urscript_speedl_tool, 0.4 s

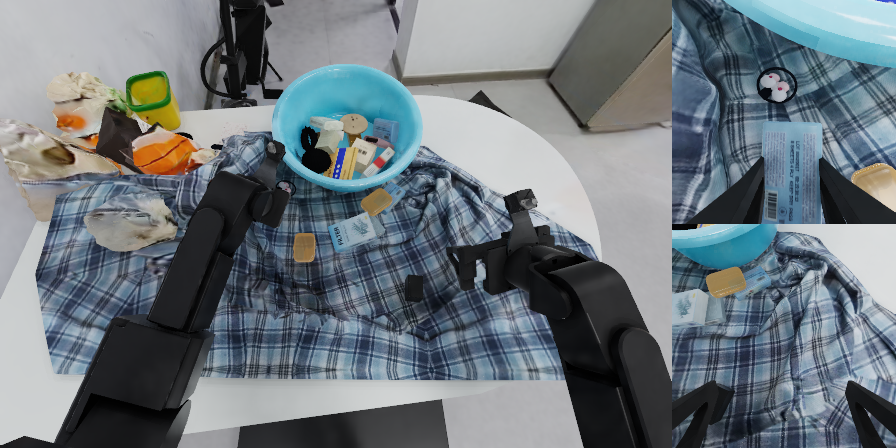R 237 443 214, -19 71 68, 96 0 27, 99. L -127 502 336, 9 86 50, 92 11 -37, 38. Base. Camera 568, 0 87 50, 100 0 0

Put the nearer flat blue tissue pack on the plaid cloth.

speedl(in_tool([0.000, 0.000, 0.000, 0.00, 0.00, 0.00]), a=5) # right
rq_move(2) # right
speedl(in_tool([0.010, 0.040, -0.056, -0.08, -0.03, 0.12]), a=5) # left
rq_move(167) # left
set_base([0.000, 0.000, 0.000])
